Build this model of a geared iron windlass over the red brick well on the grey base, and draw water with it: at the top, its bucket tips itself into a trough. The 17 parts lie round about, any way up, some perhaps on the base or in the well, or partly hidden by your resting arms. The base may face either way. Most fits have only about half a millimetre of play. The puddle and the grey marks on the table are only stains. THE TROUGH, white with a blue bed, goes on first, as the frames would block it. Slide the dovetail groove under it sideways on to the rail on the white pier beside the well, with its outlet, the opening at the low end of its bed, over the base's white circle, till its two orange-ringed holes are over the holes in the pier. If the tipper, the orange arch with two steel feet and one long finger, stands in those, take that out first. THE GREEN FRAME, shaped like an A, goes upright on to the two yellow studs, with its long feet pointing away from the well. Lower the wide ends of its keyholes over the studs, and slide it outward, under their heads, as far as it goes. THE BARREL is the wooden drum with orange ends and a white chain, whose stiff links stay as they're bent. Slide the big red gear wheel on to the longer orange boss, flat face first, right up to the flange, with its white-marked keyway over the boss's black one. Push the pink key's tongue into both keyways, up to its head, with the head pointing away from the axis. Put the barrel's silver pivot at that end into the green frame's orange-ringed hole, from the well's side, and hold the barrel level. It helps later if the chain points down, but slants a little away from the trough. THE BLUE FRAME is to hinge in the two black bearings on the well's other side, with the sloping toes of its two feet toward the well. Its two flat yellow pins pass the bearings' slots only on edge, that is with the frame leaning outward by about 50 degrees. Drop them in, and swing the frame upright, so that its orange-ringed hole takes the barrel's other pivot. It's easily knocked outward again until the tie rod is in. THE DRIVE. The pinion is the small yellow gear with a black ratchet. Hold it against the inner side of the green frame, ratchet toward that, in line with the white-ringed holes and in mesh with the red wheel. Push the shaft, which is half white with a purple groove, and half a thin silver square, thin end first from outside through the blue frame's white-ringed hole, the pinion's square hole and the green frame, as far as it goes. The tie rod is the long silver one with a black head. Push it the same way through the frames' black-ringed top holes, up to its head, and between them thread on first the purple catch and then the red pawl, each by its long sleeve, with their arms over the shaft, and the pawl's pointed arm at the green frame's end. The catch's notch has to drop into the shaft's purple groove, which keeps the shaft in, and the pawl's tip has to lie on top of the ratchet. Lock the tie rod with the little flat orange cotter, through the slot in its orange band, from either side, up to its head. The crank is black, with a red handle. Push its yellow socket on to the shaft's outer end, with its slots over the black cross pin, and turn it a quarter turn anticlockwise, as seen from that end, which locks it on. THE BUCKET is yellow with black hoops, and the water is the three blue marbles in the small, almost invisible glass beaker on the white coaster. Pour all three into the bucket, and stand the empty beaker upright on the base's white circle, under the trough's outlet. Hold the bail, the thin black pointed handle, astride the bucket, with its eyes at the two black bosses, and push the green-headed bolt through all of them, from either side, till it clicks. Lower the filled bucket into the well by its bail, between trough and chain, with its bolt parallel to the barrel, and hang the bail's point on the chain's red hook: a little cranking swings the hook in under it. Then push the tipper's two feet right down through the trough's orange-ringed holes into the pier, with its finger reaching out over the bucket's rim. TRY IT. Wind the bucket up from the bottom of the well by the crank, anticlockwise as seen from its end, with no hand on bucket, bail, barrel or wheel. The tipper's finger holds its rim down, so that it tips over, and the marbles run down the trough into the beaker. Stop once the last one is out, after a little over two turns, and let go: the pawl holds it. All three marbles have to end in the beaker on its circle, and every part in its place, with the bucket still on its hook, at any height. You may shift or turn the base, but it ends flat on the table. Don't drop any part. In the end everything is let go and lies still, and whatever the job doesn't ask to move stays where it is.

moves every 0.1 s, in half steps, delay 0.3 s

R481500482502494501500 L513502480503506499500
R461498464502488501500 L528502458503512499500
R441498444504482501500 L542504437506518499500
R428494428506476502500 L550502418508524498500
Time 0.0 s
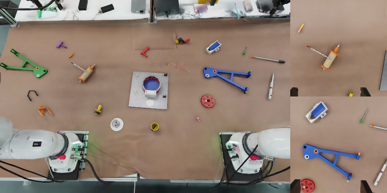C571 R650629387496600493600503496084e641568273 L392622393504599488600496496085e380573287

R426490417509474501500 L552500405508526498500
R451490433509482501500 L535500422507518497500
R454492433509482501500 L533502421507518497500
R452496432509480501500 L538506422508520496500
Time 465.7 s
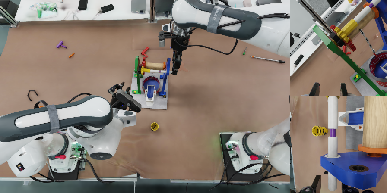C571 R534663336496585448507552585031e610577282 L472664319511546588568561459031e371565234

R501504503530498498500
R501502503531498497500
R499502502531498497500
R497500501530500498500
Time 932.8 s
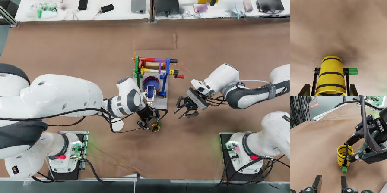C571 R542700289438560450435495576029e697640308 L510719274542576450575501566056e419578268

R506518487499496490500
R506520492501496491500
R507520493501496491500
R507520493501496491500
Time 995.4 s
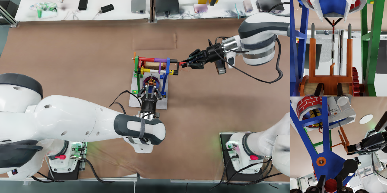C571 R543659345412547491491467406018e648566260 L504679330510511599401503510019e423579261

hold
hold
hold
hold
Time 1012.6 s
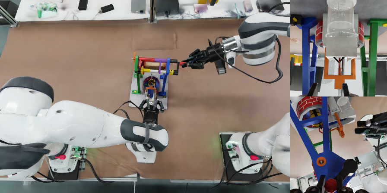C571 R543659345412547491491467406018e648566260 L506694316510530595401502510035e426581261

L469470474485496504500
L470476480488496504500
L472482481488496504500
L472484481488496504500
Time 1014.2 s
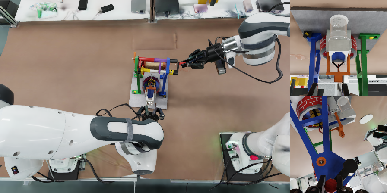C571 R543659345412547491491467406018e648566260 L504687303510552585401502510035e410571255

L477486499
L477486499
L478486500
L481486499
L488488499
L491494499
L491498499
L493500500
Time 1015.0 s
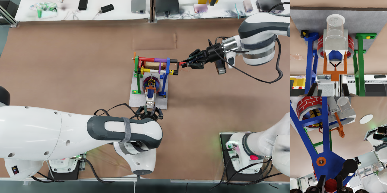C571 R543659345412547491491467406018e648566260 L503686303509553584400502509035e409570254

L494498498
L496498499
L496498499
L496498499
L496498499
L496498499
L496498499
L496496499
hold
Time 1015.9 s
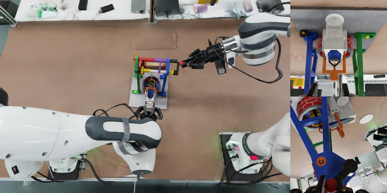C571 R543659345412547491491467406018e648566260 L502686303509553584400501509035e408570254

hold
hold
hold
hold
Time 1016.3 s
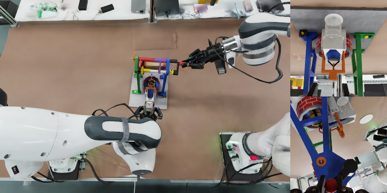C571 R543659345412547491491467406018e648566260 L502685303508553584400501509035e408570254

hold
R499490494
R499480487
R497474479
R497466469
R498462460
R502460453
R501464445
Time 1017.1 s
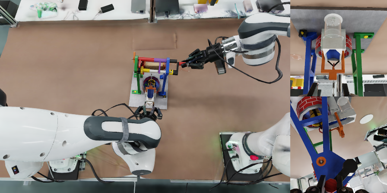C571 R542658344413548492491467406018e649566260 L501685303508553584400501509035e408570254

R501468441
R501478438
R500484435
R500494435
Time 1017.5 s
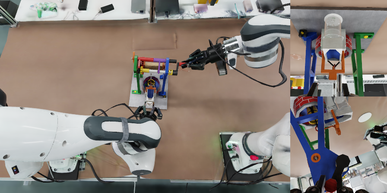C571 R542655342412548493490467406018e652566257 L501685303508553584400501509035e408570254

R500502435
R501510438
R502518443
R501524452
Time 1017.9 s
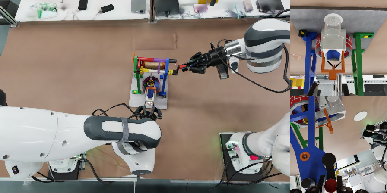C571 R541653336412547493490467406018e657567253 L501685303508553584400501509035e408570254

R502526461
R502528468
R502528475
R501528481
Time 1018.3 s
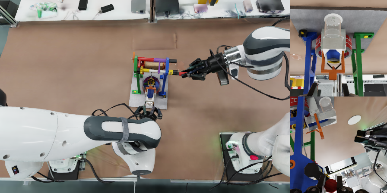C571 R541655328413547490492466406018e660568251 L501685303508553584400501509035e408570254

R500526486
R498528489
R497532493
R497536498
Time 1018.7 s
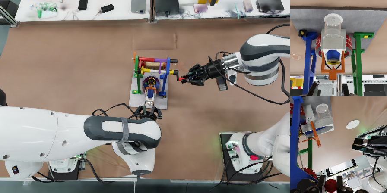C571 R541661324413548490491466407018e660568251 L501685303508553584400501509035e408570254

R495540504
R496542509
R496542514
R495538518
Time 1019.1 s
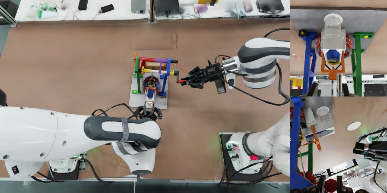C571 R541665323412547492491466406018e659567252 L501685303508553584400501509035e408570254

R493534524
R493532529
R492530533
R492528538
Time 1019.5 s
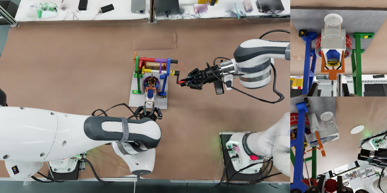C571 R542670324413548493490467406018e655567255 L501685303508553584400501509035e408570254

R492526540
R493520543
R493516546
R494510549
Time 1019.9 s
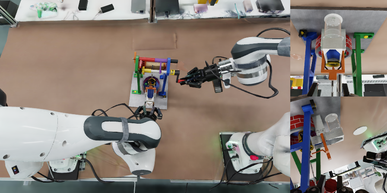C571 R543674328412548492490467406018e650566258 L501685303508553584400501509035e408570254

R495504550
R497498548
R497494544
R498492539
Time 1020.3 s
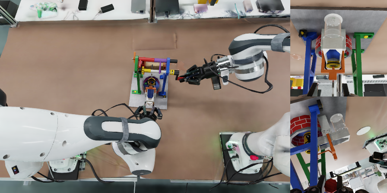C571 R543675333412548492490466406018e645566262 L501685303508553584400501509035e408570254

R499492531
R500486532
R503482536
R503482531
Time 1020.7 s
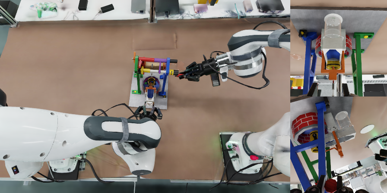C571 R542675337412548493490466406018e642566264 L501685303508553584400501509035e408570254

R502484526
R501488517
R501492513
R501492513
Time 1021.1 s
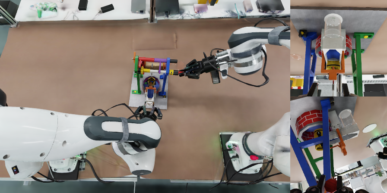C571 R542674340412548493490468406018e642566264 L501685303508553584400501509035e408570254

R501492513
R501492513
R501492513
R501492513
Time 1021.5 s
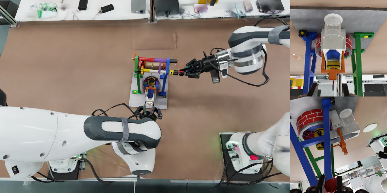C571 R542674341412548493490468406018e641566265 L501685303508553584400501509035e408570254

R501494510
R500496507
hold
hold
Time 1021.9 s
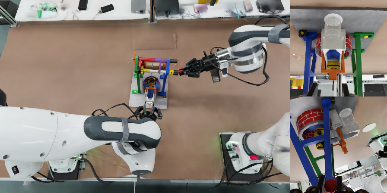C571 R543673341412548492491467406018e641566265 L501685303508553584400501509035e408570254

hold
hold
hold
hold
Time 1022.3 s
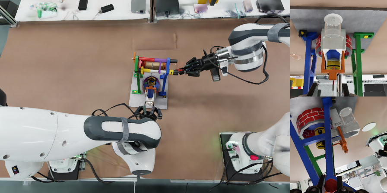C571 R542673342412547491491467406018e640566265 L501685303508553584400501509035e408570254

hold
R503492507
R503482514
R502474518
R503468521
R502464516
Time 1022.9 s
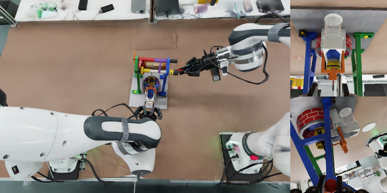C571 R543672343412548491491467406018e640566265 L501685303508553584400501509035e408570254

R503460514
R502456508
R502450504
R501444498
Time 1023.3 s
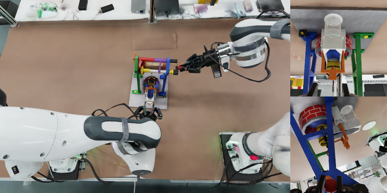C571 R543669345413548490492466406018e641566265 L501685303508553584400501509035e408570254

R503442492
R500442486
R499442480
R499446473
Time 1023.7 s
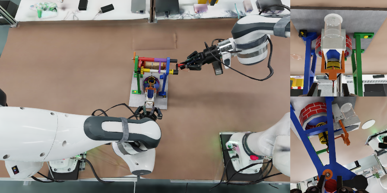C571 R543666347413549490492466406018e642566265 L501685303508553584400501509035e408570254

R500450468
R500454461
R500458457505502503490
R502462451
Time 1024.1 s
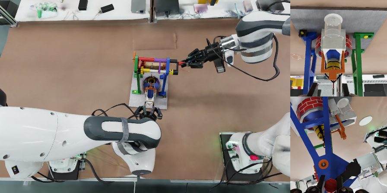C571 R543660346413548489493465407018e645566262 L501685303508553584400501509035e408570254

R501466448
R502472443
R501478441
R501486438
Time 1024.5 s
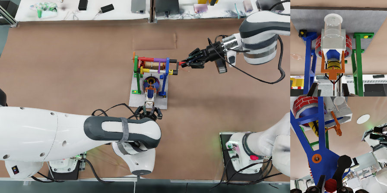C571 R542656343413548489493466406018e649566259 L501685303508553584400501509035e408570254

R502492436
R502498436
R501504433
R502512436
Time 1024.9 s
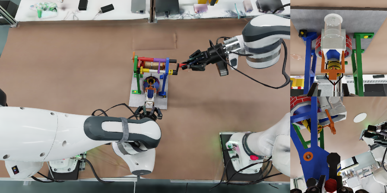C571 R541653338413548490492466406018e654566255 L501685303508553584400501509035e408570254

R501518438
R502526443
R501530448
R501536455
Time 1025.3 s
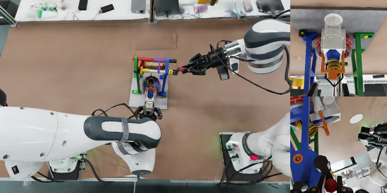C571 R541653332413548489493466406018e658567252 L501685303508553584400501509035e408570254

R501538460504504501490
R501540467506504502490
R501542474506506502490
R499542480506506502490
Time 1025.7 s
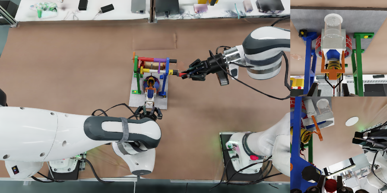C571 R541656327413547488494465407018e659567251 L501685303508553584400501509035e408570254

R498544484506504502490
R498546492504502501490
R498550496
R497552501
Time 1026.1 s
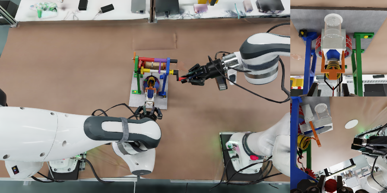C571 R541660324412547489493465407018e659567251 L501685303508553584400501509035e408570254

R498550506
R499546512
R496540517
R496536521
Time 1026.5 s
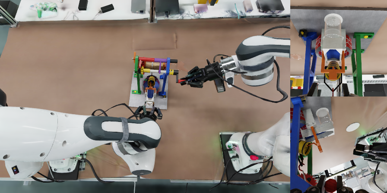C571 R541666324413547489493465407018e656567254 L501685303508553584400501509035e408570254

R492534526
R493530532
R492528533
R494522534506502502490
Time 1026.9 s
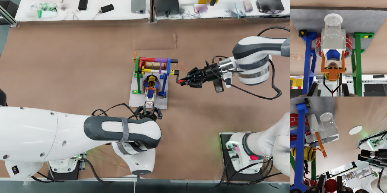C571 R542671326413547489493465407018e652566257 L501685303508553584400501509035e408570254

R492516533506502502490
R491512528506502502490
R491508518
R492504516
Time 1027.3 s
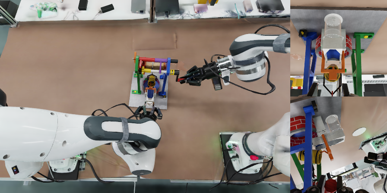C571 R543675330413548489492465407018e647566261 L501685303508553584400501509035e408570254

R493504517
R495502518
R494502520
R493502514
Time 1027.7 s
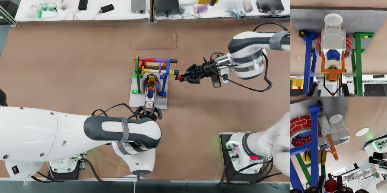C571 R543675333413548489492466406018e644566262 L501685303508553584400501509035e408570254

R494502508
R493502503
R494502501
R494502501
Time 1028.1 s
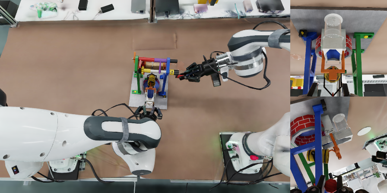C571 R543675336413548490492465407018e643566263 L501685303508553584400501509035e408570254

R494502501
R494502501
R494502501
R494502501
R493502500
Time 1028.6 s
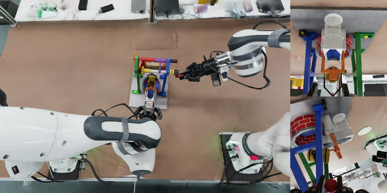C571 R543675336413548490492466406018e642566264 L501685303508553584400501509035e408570254

R494500498
R497500498
hold
hold
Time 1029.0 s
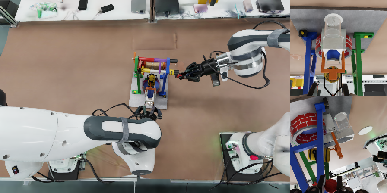C571 R542675336412547491492467406018e642566264 L501685303508553584400501509035e408570254

R499500504
R499498512
R501496517
R500494522
R500492522
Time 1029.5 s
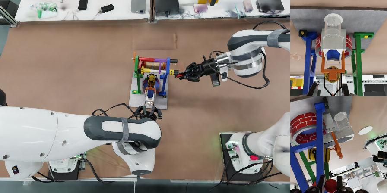C571 R542675336412547491492467406018e642566264 L501685303508553584400501509035e408570254

R500490522
R501488520
R502488518
R503486517
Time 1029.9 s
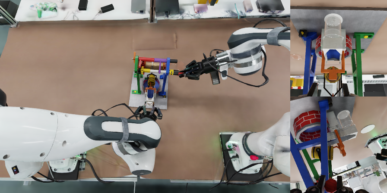C571 R542675339412547492492468406018e641566265 L501685303508553584400501509035e408570254

R504484515
R504482515
R504480515
R506478513495500497490
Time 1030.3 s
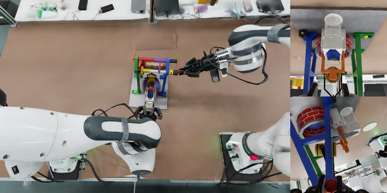C571 R542673342412546492492469405018e640566266 L501685303508553584400501509035e408570254

R507478512495500497490
R508476510495500497490
R508474510
R509470508
